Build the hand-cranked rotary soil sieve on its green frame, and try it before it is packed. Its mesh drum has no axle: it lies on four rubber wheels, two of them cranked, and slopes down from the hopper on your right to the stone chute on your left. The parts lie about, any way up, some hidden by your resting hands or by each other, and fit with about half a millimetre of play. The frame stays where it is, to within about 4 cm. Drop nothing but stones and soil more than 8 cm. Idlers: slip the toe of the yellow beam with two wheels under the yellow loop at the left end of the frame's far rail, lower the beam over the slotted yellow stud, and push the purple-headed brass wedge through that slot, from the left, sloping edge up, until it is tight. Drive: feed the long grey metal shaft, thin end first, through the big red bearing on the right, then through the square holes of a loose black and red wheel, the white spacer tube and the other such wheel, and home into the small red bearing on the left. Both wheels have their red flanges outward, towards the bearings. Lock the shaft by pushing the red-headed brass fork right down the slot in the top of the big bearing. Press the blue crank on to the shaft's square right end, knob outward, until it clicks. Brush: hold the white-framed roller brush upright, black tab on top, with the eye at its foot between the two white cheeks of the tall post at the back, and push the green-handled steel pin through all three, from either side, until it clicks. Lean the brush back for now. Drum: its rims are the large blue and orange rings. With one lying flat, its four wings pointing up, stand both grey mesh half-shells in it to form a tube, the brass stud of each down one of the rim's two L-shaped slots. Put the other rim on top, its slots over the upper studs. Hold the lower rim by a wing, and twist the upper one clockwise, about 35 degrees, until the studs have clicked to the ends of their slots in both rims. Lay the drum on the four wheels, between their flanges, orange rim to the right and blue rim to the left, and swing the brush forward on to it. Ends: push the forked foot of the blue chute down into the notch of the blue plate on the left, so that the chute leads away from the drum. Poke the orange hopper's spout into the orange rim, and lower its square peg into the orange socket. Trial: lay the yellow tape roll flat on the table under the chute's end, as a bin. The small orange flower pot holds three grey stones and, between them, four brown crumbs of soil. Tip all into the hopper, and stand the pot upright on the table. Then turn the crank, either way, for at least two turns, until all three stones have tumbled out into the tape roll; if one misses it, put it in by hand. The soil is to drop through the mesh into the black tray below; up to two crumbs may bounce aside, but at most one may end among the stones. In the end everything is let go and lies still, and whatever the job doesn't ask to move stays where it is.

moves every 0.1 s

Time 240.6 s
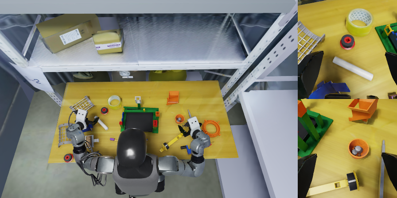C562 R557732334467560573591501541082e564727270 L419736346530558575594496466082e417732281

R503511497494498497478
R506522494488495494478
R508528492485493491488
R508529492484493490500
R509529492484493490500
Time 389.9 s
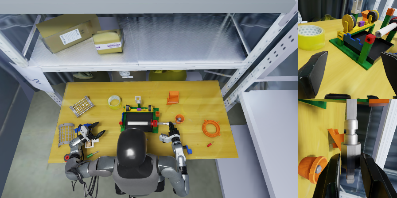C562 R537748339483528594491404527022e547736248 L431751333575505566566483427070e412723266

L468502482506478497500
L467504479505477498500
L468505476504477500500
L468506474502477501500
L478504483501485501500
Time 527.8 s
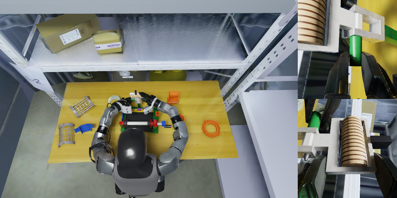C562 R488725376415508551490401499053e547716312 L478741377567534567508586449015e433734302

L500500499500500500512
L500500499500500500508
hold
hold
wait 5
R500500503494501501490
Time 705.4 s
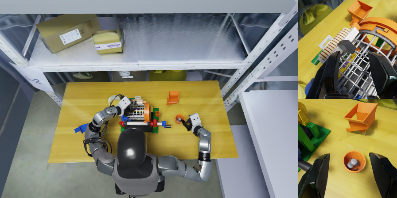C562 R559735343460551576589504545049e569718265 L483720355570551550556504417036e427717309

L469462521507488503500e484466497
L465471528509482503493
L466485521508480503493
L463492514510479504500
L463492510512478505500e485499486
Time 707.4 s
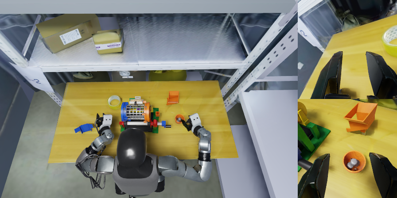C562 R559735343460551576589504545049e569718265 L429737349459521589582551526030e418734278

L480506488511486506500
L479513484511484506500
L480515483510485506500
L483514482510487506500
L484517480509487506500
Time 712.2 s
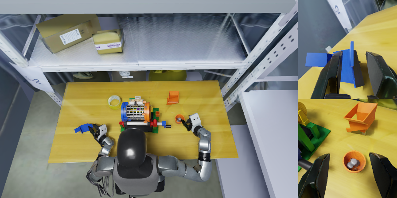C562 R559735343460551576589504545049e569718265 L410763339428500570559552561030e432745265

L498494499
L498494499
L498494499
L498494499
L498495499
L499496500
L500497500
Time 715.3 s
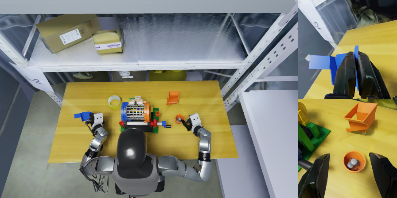C562 R559735343460551576589504545049e569718265 L416737351451519585581546536003e421738274

L516480511494518488498
L515481510495518489498
L516481509495519489498
L516484508496519488498
L516485508498519488498
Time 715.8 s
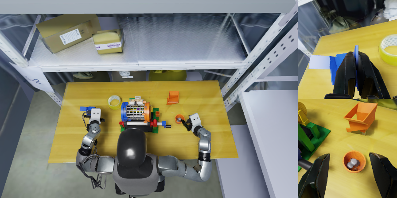C562 R559735343460551576589504545049e569718265 L423731356482533593594533507003e417732278

L517485507500520490498
L517483506502520491498
L517484505503520492498
L517484505504520493498
L516485505506520496498
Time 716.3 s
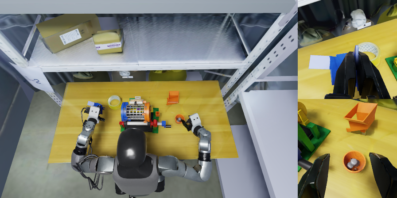C562 R559735343460551576589504545049e569718265 L432727358516532593595521476003e414728277

L516486504507521497498
L517488502508521500498
L517489501509521501498
L516491500510520504498
L515493499510520506498
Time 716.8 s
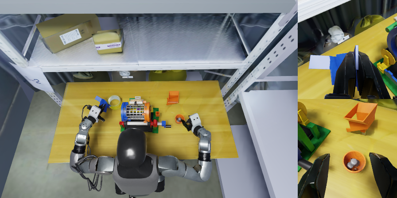C562 R559735343460551576589504545049e569718265 L440724358546524586582525449003e413727276

L515496497510519508498
L515496497510519509498
L515497496510518510498
L515498495509518511498
L514501493509518512498
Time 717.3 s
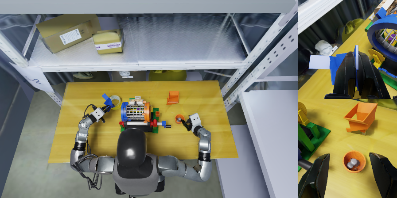C562 R559735343460551576589504545049e569718265 L447725356565523572560542432003e414726278

L513502493509517513498
L513504492508517513498
L513505491508516514498
L512508489507516515498
L512510487507516515498
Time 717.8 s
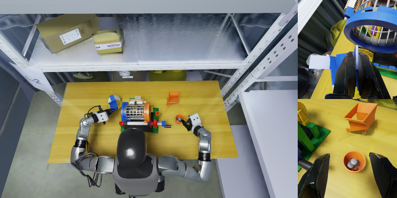C562 R559735343460551576589504545049e569718265 L453730352576533556530558424003e414726280

L511514485506515515498
L510516484505513513498
L507513486504510510498
L506511488503507506498
L504508490503504504498
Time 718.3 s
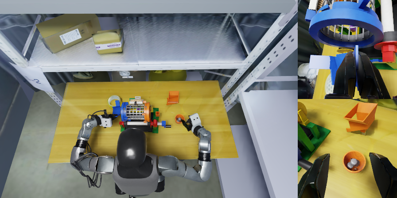C562 R559735343460551576589504545049e569718265 L457738346578545544507563423003e414726280

L503506492503502502498
L503503495503502501498e503507496
L503501497503501500498e503507497
L501499498
L502498499
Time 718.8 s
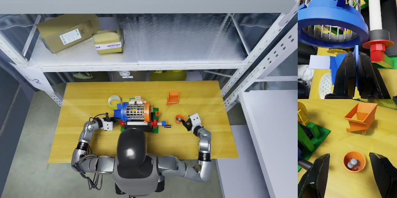C562 R559735343460551576589504545049e569718265 L458743343578547543504564423003e414728278

L504496502
L505497502
L506499502
L504497502
L502495502
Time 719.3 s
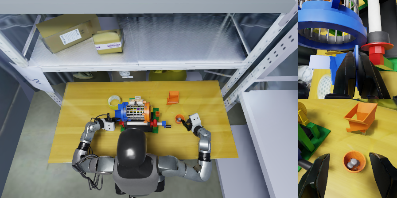C562 R559735343460551576589504545049e569718265 L460744343577547543504564424003e415729277

L501494502
L501493502
L501494502
L501494502
L501493502
L501493502
L501493502
L501493502
L501494502
L501494502
L501495501
L501495501
L501495501
L501495501
L501495501
L501496501
hold
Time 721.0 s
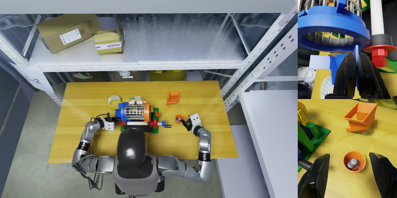C562 R559735343460551576589504545049e569718265 L460742343578545544504566425003e415729278

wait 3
L501502500
L503504500
L505506500
L507508499
L505506499
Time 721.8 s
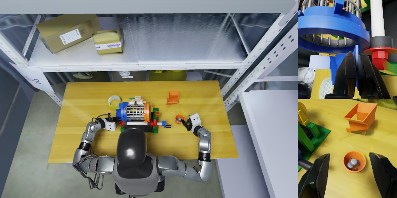C562 R559735343460551576589504545049e569718265 L462743343578544544505566425003e415730278

L502504499
L501502499
L501502499
L501502499
L500502499
L500502499
L500502499
L500502499
L500502499
L500502499
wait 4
L501502500
L501504500
L501508501
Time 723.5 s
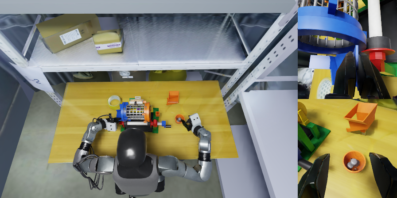C562 R559735343460551576589504545049e569718265 L463745343578545544504565425003e416730278

L501509502
L501510503
L500505502
L500503499
L500502497
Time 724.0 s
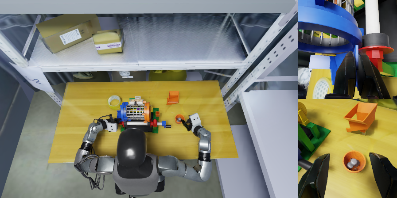C562 R559735343460551576589504545049e569718265 L463748343578545544505565425003e417732278

L500504498
L500506500
L500506500
L500504500
L500503500
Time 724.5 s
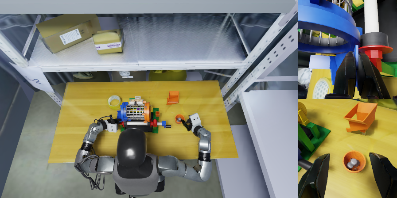C562 R559735343460551576589504545049e569718265 L463749343578544544504566425003e417732277

L500503500
L500503500
L500503500
L500503500
L500503500
L500503500
L500503500
L500502500
L500503500
L500502500
L500502500
L500503500499500500514
L500502500499500500511
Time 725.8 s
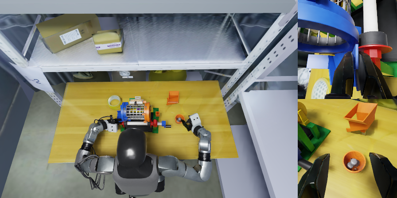C562 R559735343460551576589504545049e569718265 L463750343578545544504566425010e417732277

L500500500500500500506
L500498500
L500498500
L500498500
L500498500
L500498500
L500498501
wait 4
L488492495
L476486489
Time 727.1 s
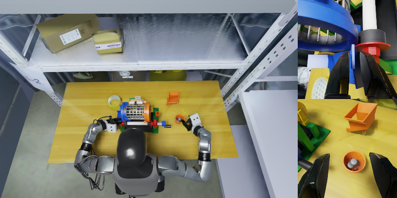C562 R559735343460551576589504545049e569718265 L461749342577546544504565424013e416731276

L470486493498494497500
L472486503497489495500
L473491511495483494533
L472494515494480493533
L473496516493479493519
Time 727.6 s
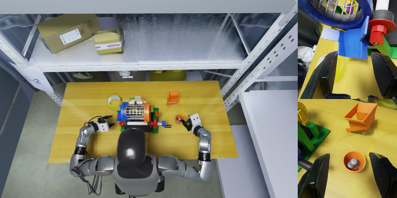C562 R559735343460551576589504545049e569718265 L448746343571543556524560423044e414728271

L474496517493479493500
L475498516492478494500
L475499515492478494500
L476500515492479494500
L477500515492479493500
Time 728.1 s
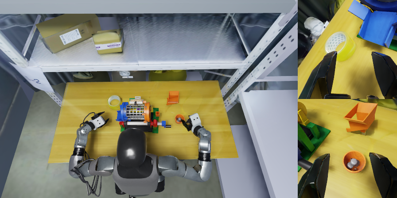C562 R559735343460551576589504545049e569718265 L438745350554544572554548430045e413727270

L480501515492479494500
L481501514492478494500
L483503514492478494500
L485504513492479494500
L488506513491479494500
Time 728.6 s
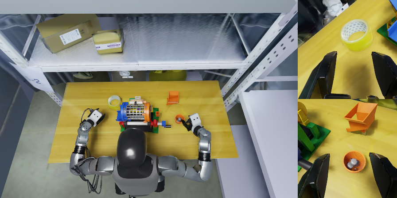C562 R559735343460551576589504545049e569718265 L430744357534546582578535448045e414728274

L490508512490479494500
L492509511490479494500
L493512510490479494500e513513522
L496513510490479494500e517515525
L496513510490479495500
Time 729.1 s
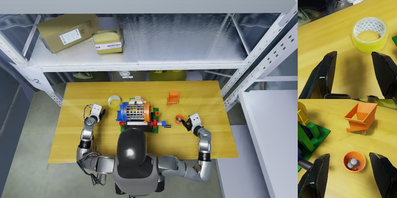C562 R559735343460551576589504545049e569718265 L428746364513553584594520473045e419732284

L497513510490479496500
L499515509489479495500
L501515509489479495500
L501514509489479495500
L503514509490479495500
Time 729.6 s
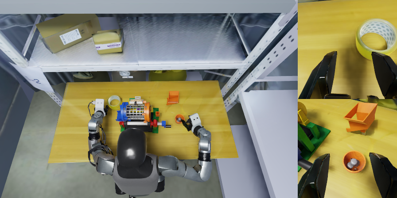C562 R559735343460551576589504545049e569718265 L430750370494562578600507502045e432736298

L502514509490479496500
L504514510490479497500
L505513510491479497500
L507512510491480497500
L506509509493483498500
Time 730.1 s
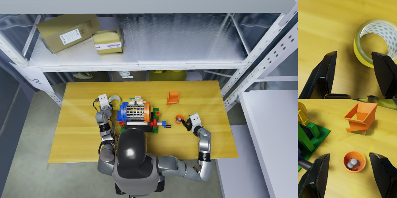C562 R559735343460551576589504545049e569718265 L433756375478573564595500532045e447734309

L505506508495486499500e514489511
L504505507496490500500e507492507
L508503508498495499500
L507500507500497500500
L506501506
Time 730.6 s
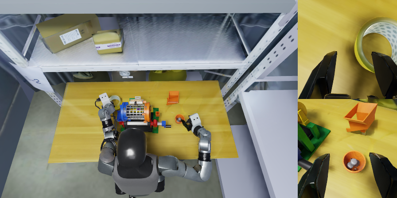C562 R559735343460551576589504545049e569718265 L434760376472578556589499546045e451732311

L504500506
L503500506
L502500505501502502500
L502499504501502502500
L503497504501502502500
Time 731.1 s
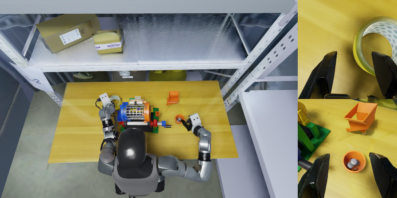C562 R559735343460551576589504545049e569718265 L434762377472578556588498547045e450732311

L503495503501502503500
L503495503501502503500
L503495503502502503500
L503494503502502503500
L503494504502502502500
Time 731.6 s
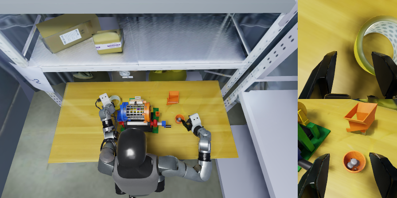C562 R559735343460551576589504545049e569718265 L433762377472578556588498547045e450732311

L504494504501502502500
L504494504501502502500
L504493504501502502500
L504493504502502502500
L504493504502502502500
L504493504502502502500
L504494504501502502500
L504494504501502502500
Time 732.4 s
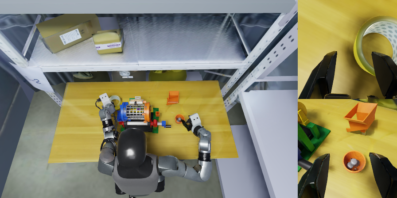C562 R559735343460551576589504545049e569718265 L434762377472578556588498547045e450732311

L506492505502504504500
L507488507503505505500
L506488507503504505500
L505491505502503503500
L505492505502502502500
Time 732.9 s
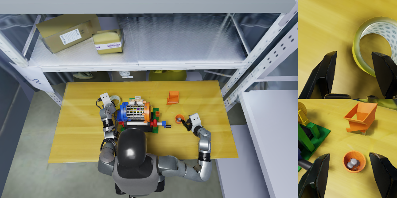C562 R559735343460551576589504545049e569718265 L434761377471577557589500545045e451732311

L505492505502502502500
L504492505502502502500
L504493504502502502500
L505493504502502502500
L504493504502502502500
L504493504502502502500
L504493504502502502500
L504493504502502502500
L504493504502502502500
L504494504502502502500
L504494504502502502500
L504494504502502502500
L504494503501502502500
L504494503501502503500
L503494503501502502500
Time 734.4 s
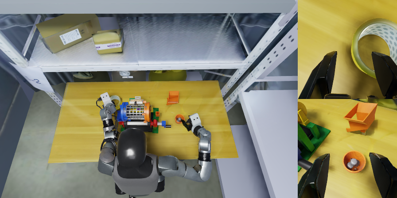C562 R559735343460551576589504545049e569718265 L435761378471577557589500545045e451732312

L503494503501502502500
L503495503
L503494503
L502494503
L502495503
L503495503
L502495503
L502495503
L502495503
L500501508
L498507512501500501500
L496511512501499501500
L498508508
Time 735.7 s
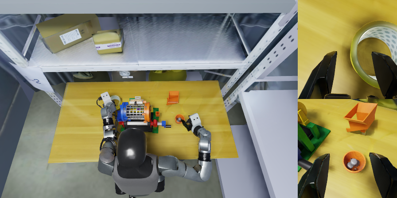C562 R559735343460551576589504545049e569718265 L434764381471577557589500545045e450730313

L498505508501499501500
L498503508
L498504508
L498505506
L498504506501499502500
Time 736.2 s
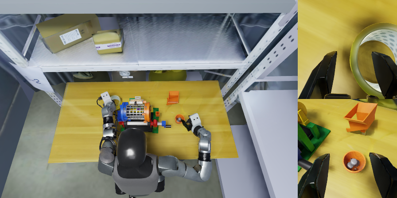C562 R559735343460551576589504545049e569718265 L433767383470577557589500546045e449728314

L498503507
L498502507
L499501505
L499499503
L500497502
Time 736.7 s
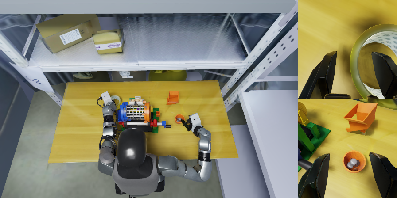C562 R559735343460551576589504545049e569718265 L432769384469577557588500547045e449726315

L500495502
L500495503
L500497502
L500498501
L500496502
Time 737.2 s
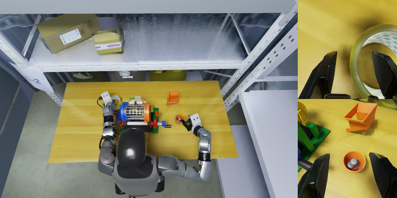C562 R559735343460551576589504545049e569718265 L432769384469576557588500547045e449726315

L500496502
L500496502
L500497502
L500497501
L500497501
L500496502
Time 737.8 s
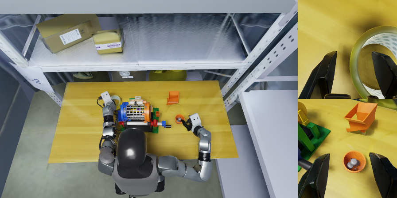C562 R559735343460551576589504545049e569718265 L432769384469576557588500547045e449726315

L501497502
L501498501
L500498501
L499499501500500500500
L498502499499499499500
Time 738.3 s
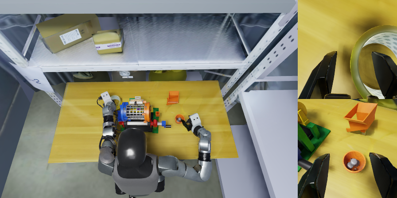C562 R559735343460551576589504545049e569718265 L432769384469577556588501548045e449726315

L498502499
L500498501
L500496502
L501496502501501501460
L501496502501501500460
